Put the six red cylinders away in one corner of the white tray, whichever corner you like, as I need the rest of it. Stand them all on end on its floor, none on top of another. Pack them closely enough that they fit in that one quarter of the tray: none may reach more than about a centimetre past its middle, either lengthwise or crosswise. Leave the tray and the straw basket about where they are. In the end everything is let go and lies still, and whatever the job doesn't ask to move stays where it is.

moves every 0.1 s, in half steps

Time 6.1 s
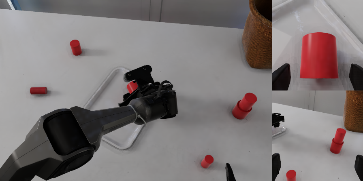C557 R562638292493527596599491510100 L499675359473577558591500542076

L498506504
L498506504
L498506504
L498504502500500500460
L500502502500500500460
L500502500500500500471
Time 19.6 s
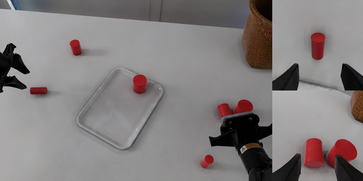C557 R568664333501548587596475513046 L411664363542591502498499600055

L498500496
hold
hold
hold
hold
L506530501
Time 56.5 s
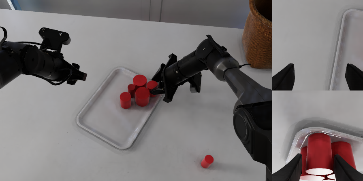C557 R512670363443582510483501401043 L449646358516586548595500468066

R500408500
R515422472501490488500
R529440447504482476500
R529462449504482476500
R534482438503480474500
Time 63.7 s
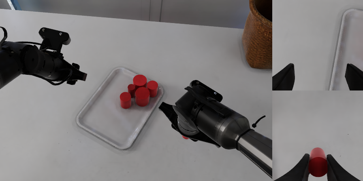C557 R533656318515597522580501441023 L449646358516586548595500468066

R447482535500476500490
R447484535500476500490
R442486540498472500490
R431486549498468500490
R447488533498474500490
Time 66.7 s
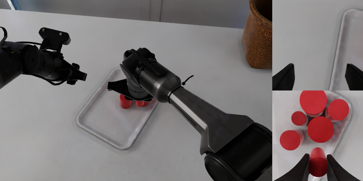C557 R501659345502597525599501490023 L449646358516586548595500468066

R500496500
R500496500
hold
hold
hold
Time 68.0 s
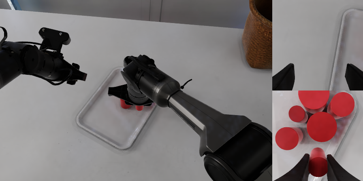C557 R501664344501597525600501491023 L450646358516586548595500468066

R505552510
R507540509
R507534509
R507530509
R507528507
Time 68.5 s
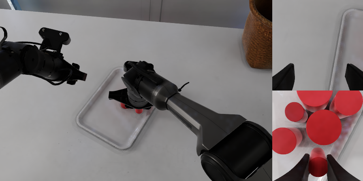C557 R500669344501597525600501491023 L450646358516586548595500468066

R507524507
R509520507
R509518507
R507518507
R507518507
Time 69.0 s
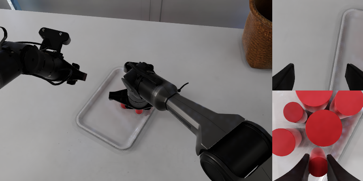C557 R501670345501597526600501491023 L450646358516586548595500468066

R507516505
R506510503500502498514
R502504502500502500511
R500500500502500500507
hold
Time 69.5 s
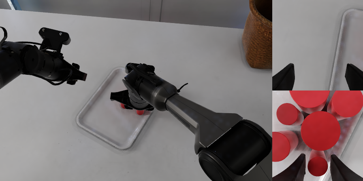C557 R502672345502597526599500490034 L450646358516586548595500468066

hold
hold
R498474500
R498452500
R498434498
R498420498
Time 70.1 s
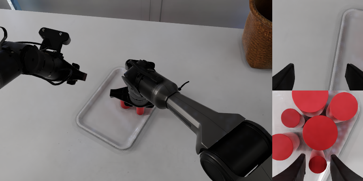C557 R502667346502596527599500489034 L450646358516586548595500468066

R510398495509490505500
R521380492517478510500
R547396487517478508525
R565424488515482505525
R569452487510486501513
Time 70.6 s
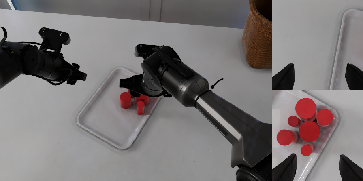C557 R510649344496594534600504499057 L450646358516586548595500468066

R549472491508490501500
R541482492506492501500
R537488492504494502500
R537492492
R532492495502496500500
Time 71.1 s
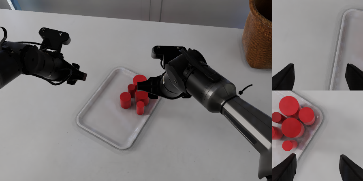C557 R519647342496593536600503503058 L450646358516586548595500468066

R526490495
R520490496
R516490496504496502500
R514492497
R514492499
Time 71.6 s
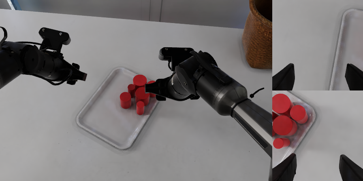C557 R524647342496593537600502504058 L450646358516586548595500468066

R516490498502498500500
R510490499
R504490498
R502492498
R502492498
R500492498
R500492498
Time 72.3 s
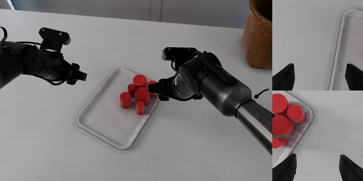C557 R525647342496593537600502505058 L450646358516586548595500468066

R500492498
R500496498
hold
hold
hold
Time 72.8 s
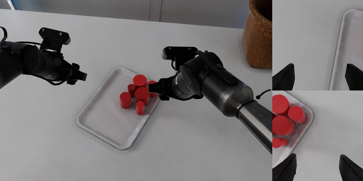C557 R525646341496593538600502505058 L450646358516586548595500468066

hold
hold
hold
hold
hold
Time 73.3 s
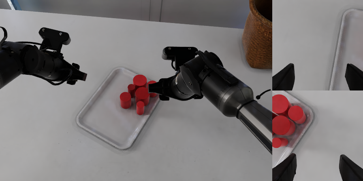C557 R525646341496593537600502505058 L450646358516586548595500468066

hold
hold
hold
hold
hold
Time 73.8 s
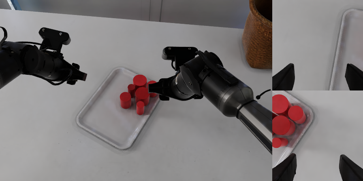C557 R525646341496593537600502505058 L450646358516586548595500468066

done
